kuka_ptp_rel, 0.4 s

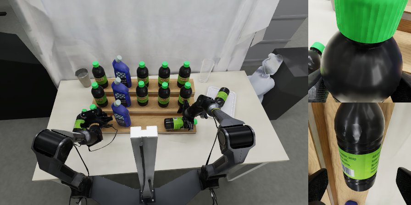R joints 3 90 -51 25 49 75, 288 -204 124, 12 35 -93, -99 -3 -14, 86. L joints -24 93 -22 -46 -41 14, 343 259 127, 84 16 -52, 21 -98 3, 65. Camera -159 -22 976, 56 -4 -83, -6 -100 0

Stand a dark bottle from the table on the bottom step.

R: GRIP(87.2)
L: PTP_REL {A1 -0.18, A2 -0.01, A3 0.05, A4 -0.21, A5 -0.13, A6 0.04}
L: GRIP(43.4)
